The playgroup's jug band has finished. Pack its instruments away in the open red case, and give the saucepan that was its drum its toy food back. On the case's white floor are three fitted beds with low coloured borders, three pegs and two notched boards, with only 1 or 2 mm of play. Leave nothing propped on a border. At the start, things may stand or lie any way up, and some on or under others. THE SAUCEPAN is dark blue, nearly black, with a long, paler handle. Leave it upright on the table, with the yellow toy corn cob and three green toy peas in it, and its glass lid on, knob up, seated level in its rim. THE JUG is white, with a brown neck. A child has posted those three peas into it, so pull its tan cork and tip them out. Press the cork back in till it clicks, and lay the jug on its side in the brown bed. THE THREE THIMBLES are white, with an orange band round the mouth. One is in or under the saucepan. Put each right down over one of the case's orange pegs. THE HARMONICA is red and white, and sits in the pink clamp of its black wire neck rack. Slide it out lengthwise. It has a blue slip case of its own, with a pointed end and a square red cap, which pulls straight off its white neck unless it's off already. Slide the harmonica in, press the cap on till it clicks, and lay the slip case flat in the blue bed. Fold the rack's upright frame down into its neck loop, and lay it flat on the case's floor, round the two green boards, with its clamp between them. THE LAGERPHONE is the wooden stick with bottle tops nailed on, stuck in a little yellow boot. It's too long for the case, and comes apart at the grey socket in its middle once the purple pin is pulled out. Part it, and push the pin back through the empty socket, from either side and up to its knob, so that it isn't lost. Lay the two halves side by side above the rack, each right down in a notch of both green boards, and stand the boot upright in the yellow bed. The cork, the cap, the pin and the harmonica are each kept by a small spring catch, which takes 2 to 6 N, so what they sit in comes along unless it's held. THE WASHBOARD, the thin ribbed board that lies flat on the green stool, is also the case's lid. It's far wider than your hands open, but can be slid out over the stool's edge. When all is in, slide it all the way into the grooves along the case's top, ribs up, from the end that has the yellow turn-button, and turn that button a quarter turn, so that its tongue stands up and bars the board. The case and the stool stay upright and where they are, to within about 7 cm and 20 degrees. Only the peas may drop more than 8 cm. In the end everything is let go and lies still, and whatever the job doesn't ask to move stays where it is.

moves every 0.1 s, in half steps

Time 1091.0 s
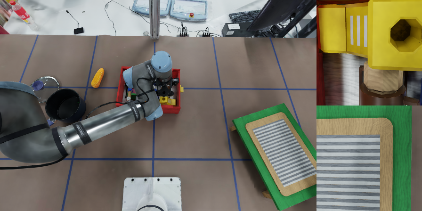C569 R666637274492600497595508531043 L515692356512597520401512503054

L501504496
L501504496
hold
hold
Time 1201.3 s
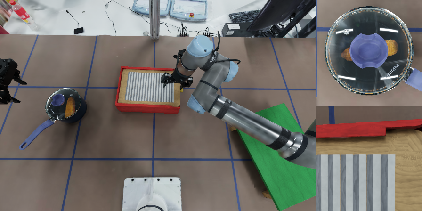C569 R522677346478597501597522496087 L363641318500600500501500400076

R494496501
R494496501
R494498499
R494498499
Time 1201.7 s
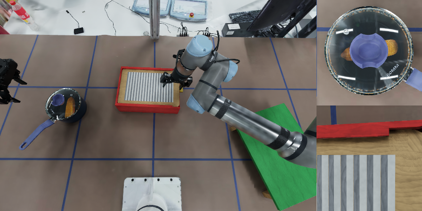C569 R521677346478598501597522496087 L363641318500600500501500400076

R494498499
R494498499
R494498499
R494498499
R494498499
R496498499
R496498499
R496498499
R496498499
R496498499
R496498499
R496498499
R496498499
R496498499
R502488498
R506476499
R510464498
R514456500
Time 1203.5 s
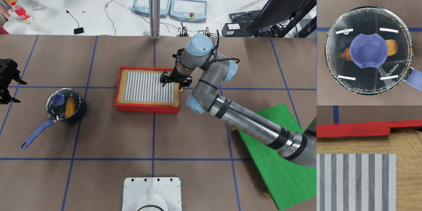C569 R520675346478597501597522496087 L363641318500600500501500400076

R521454502
R521460502
R516470501
R513480502
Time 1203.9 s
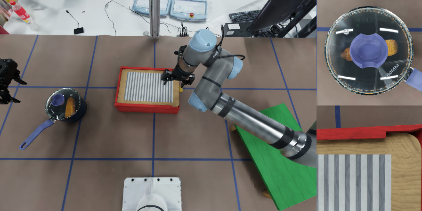C569 R522670346478597501597522496087 L363641318500600500501500400076

R509488503
R507494503
R507496503
R505498503
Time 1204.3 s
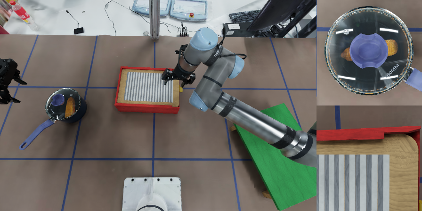C569 R523669346478597501597522496087 L363641318500600500501500400076

R504500501
hold
hold
hold
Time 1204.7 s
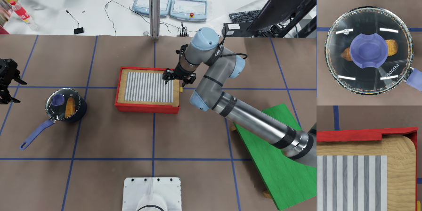C569 R523669346478597501597522496087 L363641318500600500501500400076

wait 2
R498500500500498502500
R502500500502492502500
R506500499504486501500
R514500500506476501500
R518500501508466501500
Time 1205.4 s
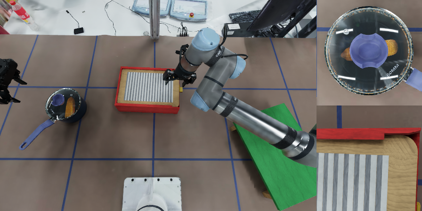C569 R524670346477597501597523502087 L363641318500600500501500400076

R525498502510458500500
R529498501512448500500
R535496502514440500500
R539496501516434499500
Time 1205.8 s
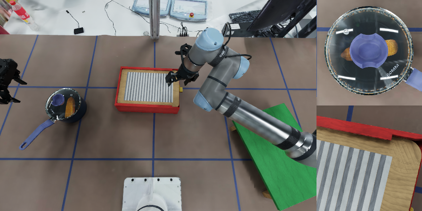C569 R527670346477597501596523519087 L363641318500600500501500400076

R541496501518428501500
R543496501518422501500
R545496500520418500500
R547496500520416500500
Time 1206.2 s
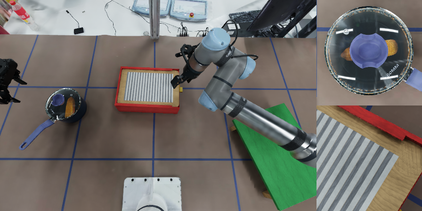C569 R532669346476597501583520553087 L363641318500600500501500400076

R549494499520414500500
R548494497520414500500
R546494498521416502500
R546494498521418502500
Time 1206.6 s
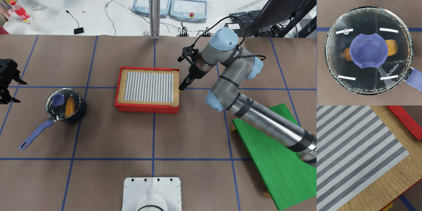C569 R538669346476597501559514580087 L363641318500600500501500400076

R544494498521420502500
R542494497520424500500
R538494497518430501500
R534494496516436501500
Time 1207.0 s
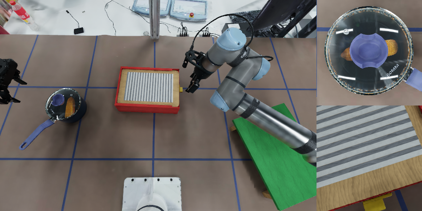C569 R543668346475597501530507595087 L363641318500600500501500400076

R530494497514444501500
R526496497512452500500
R520496498510462500500
R516496499508472501500
